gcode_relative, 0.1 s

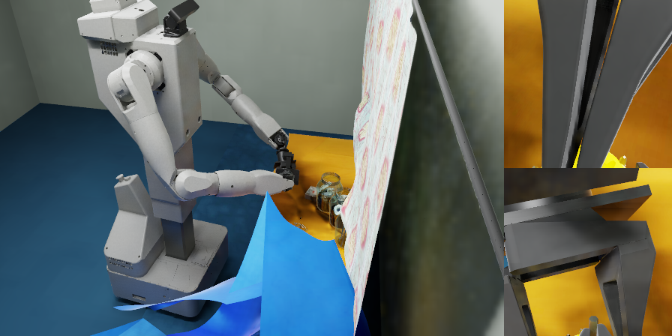R 523 159 121, -15 89 -42, 99 17 0, 3. L 520 164 75, 39 -77 -51, -89 -45 0, 45. Base. Camera 887 -1492 1303, -26 78 -56, 95 31 0

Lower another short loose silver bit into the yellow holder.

T1 G91 G1 X0.6 Y-0.3 Z-2.3 A0.0 B0.0 C0.0 S0.0
T2 G91 G1 X0.0 Y0.0 Z0.0 A0.0 B0.0 C0.0 S35.3
